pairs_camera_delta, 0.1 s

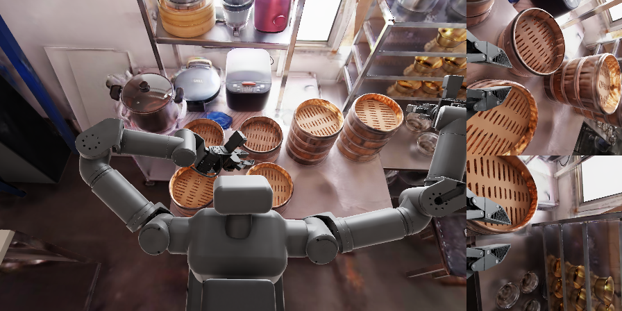R 726 -185 1075, 11 -27 96, 99 13 -8, 36. L 62 15 1105, 60 0 80, 55 73 -42, 35. Camera 1162, 0 -50 -86

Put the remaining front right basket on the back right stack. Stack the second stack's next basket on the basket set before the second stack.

done
